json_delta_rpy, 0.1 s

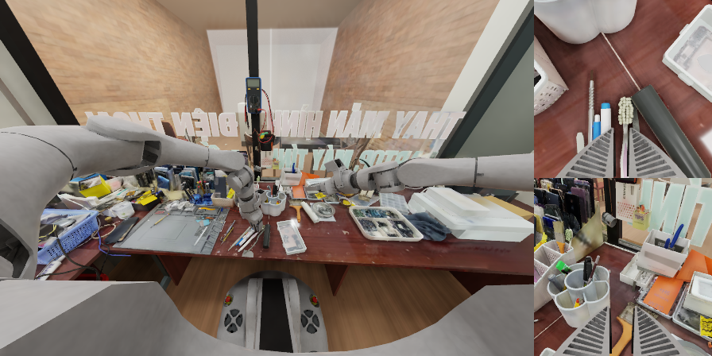R 381 -183 207, 69 42 -58, 52 -85 0, 25. L 279 74 24, 16 -13 -98, -61 -79 1, 14. Base. Camera -235 25 618, 86 0 -50, 0 -100 0

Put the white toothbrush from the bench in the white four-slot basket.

{"right": {"grip": 0.22}, "left": {"position": {"x": 0.1, "y": 1.0, "z": 1.0}, "grip": 0.11}}
